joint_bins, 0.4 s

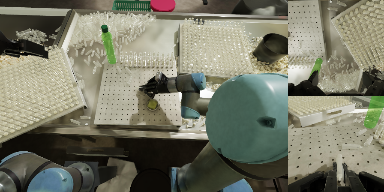R joints 86 -71 137 -169 -37 107, 454 16 78, 20 79 -57, 97 -24 1, 13. L joints 72 -126 112 -105 -83 -15, 380 357 411, 48 -2 -88, 1 100 -2, 87. Camera 86 2 747, 43 1 -90, 3 -100 1

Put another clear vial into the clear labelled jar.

120 97 127 170 130 115 1 128 128 128 128 128 128 255
